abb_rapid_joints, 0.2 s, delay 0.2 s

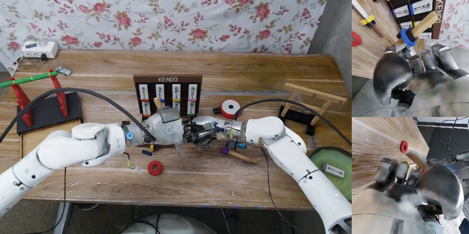R joints -42 -44 -28 -93 25 -9 47, 462 -35 137, -33 94 1, -76 -28 59, 24, tips 31 -142 244, 31 -176 244, 29 -143 144, 51 -138 138, 63 -148 117. L joints 37 49 35 -130 85 -35 -21, 466 -21 185, 66 -3 -75, 27 -92 27, 36, tips -46 147 230, -44 195 230, -14 157 133, 6 160 130, 24 168 117. Camera 32 -28 877, 57 0 -82, -1 -100 0
T_ROB_R: MoveAbsJ [-42.4,-44.1,-27.6,-93.1,25.1,-9.4,46.6], vmax, fine, tool0;
T_ROB_R: g_MoveTo 23.7;
T_ROB_R: Set_thumb [31.4,-141.9,244.1];
T_ROB_R: Set_index [30.8,-175.8,243.6];
T_ROB_R: Set_middle [28.6,-142.8,144.4];
T_ROB_R: Set_ring [50.8,-138.5,137.7];
T_ROB_R: Set_little [63.4,-148.1,117.0];
T_ROB_L: MoveAbsJ [36.6,48.6,35.5,-129.9,84.9,-34.8,-20.5], vmax, fine, tool0;
T_ROB_L: g_MoveTo 36.0;
T_ROB_L: Set_thumb [-45.8,146.9,230.0];
T_ROB_L: Set_index [-44.1,194.6,230.1];
T_ROB_L: Set_middle [-14.1,157.5,133.1];
T_ROB_L: Set_ring [5.5,159.9,130.3];
T_ROB_L: Set_little [23.5,168.2,116.8];

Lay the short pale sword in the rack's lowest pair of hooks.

T_ROB_R: g_MoveTo 5.2;
T_ROB_R: Set_thumb [31.5,-141.7,244.2];
T_ROB_R: Set_little [63.3,-148.3,117.0];
T_ROB_L: MoveAbsJ [36.3,48.6,35.8,-127.3,86.5,-34.9,-17.7], vmax, fine, tool0;
T_ROB_L: g_MoveTo 35.0;
